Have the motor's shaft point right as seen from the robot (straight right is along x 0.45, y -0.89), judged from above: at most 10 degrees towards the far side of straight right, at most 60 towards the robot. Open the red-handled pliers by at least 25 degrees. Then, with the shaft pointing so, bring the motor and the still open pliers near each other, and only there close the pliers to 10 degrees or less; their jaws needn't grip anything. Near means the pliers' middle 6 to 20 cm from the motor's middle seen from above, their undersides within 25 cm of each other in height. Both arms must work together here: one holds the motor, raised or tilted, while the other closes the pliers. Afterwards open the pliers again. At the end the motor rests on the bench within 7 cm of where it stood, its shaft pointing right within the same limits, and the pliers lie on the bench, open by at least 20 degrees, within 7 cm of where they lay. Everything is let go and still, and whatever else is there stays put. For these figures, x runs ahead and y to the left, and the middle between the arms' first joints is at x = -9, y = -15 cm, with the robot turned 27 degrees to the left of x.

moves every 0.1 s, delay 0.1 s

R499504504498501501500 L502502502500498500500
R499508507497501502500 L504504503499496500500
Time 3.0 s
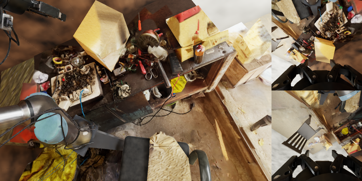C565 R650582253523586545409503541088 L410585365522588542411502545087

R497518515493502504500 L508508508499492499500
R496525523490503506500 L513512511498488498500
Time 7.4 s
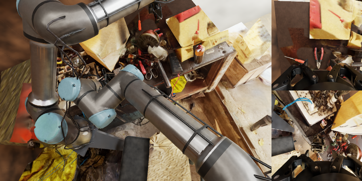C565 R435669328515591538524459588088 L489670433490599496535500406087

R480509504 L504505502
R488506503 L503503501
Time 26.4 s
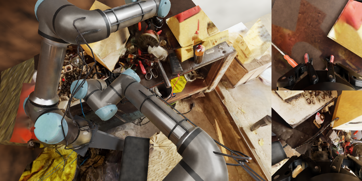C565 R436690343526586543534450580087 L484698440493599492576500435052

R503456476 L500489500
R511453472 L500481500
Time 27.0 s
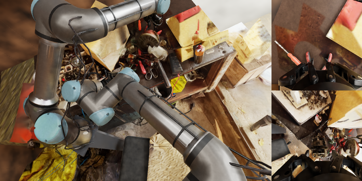C565 R439675334526587543534450580087 L484691440494600493575500434051

R518479486 L491408488507504494530
R512486492 L491416489506504494519
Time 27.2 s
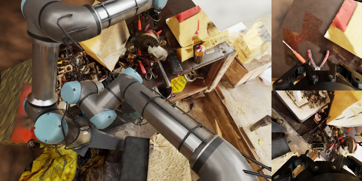C565 R443671331526586543534450580087 L483678438497600496574500433079

R506491496 L494440491505503496508
R503494498 L497460494503502497500
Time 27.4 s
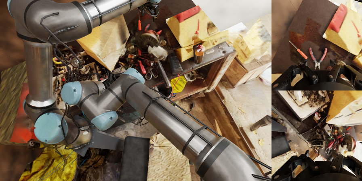C565 R444670330526586543534450580087 L482671437498600498573500432086

R501496500 L499477496
L500487498
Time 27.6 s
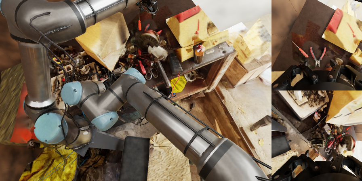C565 R445669330526586543534450580087 L481665437500600499573500431087

L501492499
R498501501 L501494499
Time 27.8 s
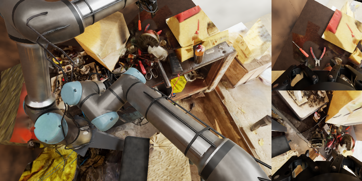C565 R445668330526586543534450580087 L481664436500600500573500431087

R498501501 L501495499
R498501501 L501497499
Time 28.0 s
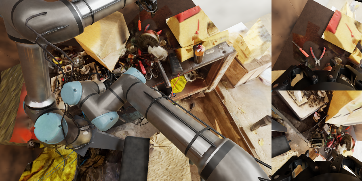C565 R445668330525586543534450580087 L481663436500600500573500431087

R499503500
R500504499
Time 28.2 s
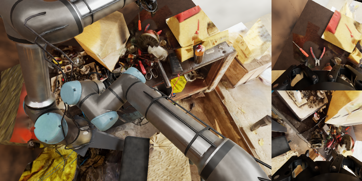C565 R445668330525586543534450580087 L481663436500600500572500431087

R500503499
hold
